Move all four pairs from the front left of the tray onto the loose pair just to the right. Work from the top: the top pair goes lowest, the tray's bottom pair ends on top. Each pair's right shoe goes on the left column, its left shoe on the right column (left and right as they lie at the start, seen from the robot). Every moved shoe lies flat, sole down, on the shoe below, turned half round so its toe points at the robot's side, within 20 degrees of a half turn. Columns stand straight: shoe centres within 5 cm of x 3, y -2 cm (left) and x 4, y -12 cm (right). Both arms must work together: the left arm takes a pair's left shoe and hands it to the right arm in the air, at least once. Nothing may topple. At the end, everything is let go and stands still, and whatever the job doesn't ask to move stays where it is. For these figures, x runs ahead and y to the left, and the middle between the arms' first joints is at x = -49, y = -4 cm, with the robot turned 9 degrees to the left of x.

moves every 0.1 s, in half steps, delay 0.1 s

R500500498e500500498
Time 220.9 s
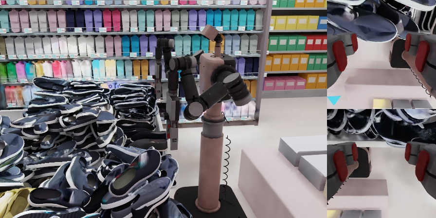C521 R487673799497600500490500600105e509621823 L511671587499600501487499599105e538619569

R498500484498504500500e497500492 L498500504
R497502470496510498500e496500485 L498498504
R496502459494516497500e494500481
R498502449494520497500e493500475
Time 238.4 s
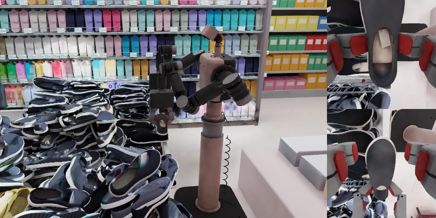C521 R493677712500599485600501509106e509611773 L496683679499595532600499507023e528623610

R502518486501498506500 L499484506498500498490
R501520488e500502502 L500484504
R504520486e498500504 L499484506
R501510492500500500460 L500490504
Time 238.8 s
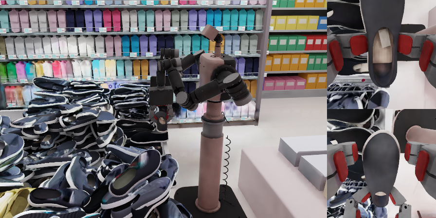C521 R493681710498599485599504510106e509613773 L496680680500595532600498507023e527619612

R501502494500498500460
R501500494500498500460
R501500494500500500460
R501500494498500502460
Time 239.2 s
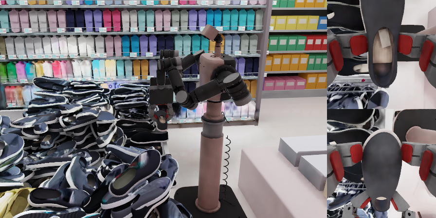C521 R493682710498599486600503509061e509613773 L496679681500595532600498508023e527619612

R501500494498498502460
R503500494500498500460 L500498498500500500540
R503498494 L500494498500500500540
R501498494 L500492498500500500540
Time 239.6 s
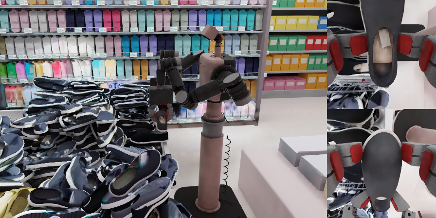C521 R493683710498599486600503509061e509613773 L496679680500595532600498507041e527618612

R501498494 L500492498500500500537e497488492
R501496494 L500492498500500500528e497488492
R503496494 L498492496500500500508
R501496506 L500496486
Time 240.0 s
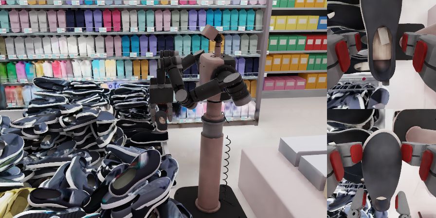C521 R493683710498599486600503509061e509613774 L496677679500595532600498506094e526617610

R498496518 L501500474
R498496520 L503502474
R498496520 L503504474
R498496520 L503504474
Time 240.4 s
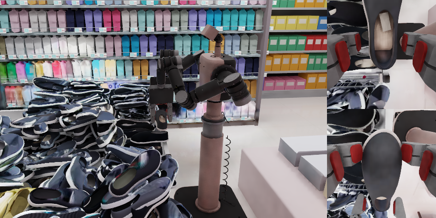C521 R493682714498599485599504509061e508614776 L496677675500595532600498507094e526617607

R500494520 L501502474
R500494520 L501502472
R498496520 L503502472e505518494
R498496522 L503502474e504518496
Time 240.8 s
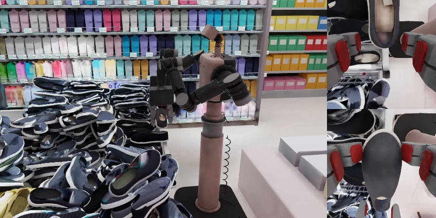C521 R492681720498599485599504509061e507616780 L497677668500595531600498507095e527620603

R498496522e501516508 L502502478
R489496507498508500490e504514498 L502506482500492500500
R483498492496516500490 L504510486498484498500
R483504492496526500490 L502516502496476496500
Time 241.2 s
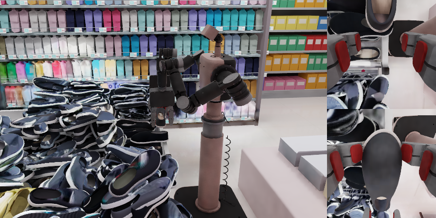C521 R490681724497599485600503503061e507619782 L498678664499595532599497512095e528624603

R485510494496532500490 L500518516496470496500
R491514495496532500490 L502518520498470498489
R497516494496534502490 L500518522498470498489
R499514494496532502490 L500518522498472496500
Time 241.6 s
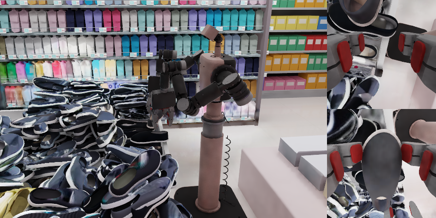C521 R488684723493598484597503476061e508623783 L497682668494596528593495536084e529627606

R501510494496530500490 L502516520498474496500
R503506494496518500490 L501510512498484498500
R501504492496516502490e512518485 L501510510500484498500
R499504494498524502490e512520481 L500512514500478496500
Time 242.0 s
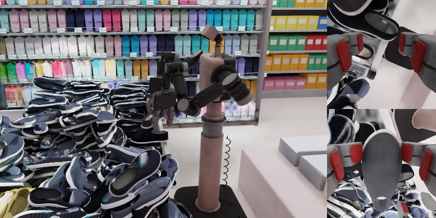C521 R487687725489598484591503458061e509627782 L497685670492596526586493551084e529629610

R501502492498520500490 L503510512498482496500
R501502492496522500490 L501510510498480496500
R501502492496526502490 L501510512500476496500
R503500492496518502490 L501506508500482498500
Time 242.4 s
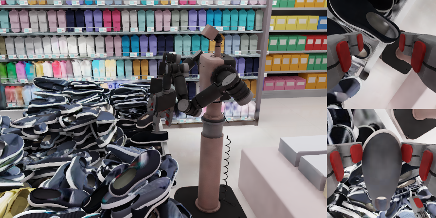C521 R487688724486598485581502441061e511630780 L497687673490597524576491565084e530630613

R503500492496520502490 L501506506498480498500
R501502494496530502490 L499506508498472496500e499498506
R501502492496532502490 L501506510500472496500e500498504
R501500492496532502490 L500506504500470496500
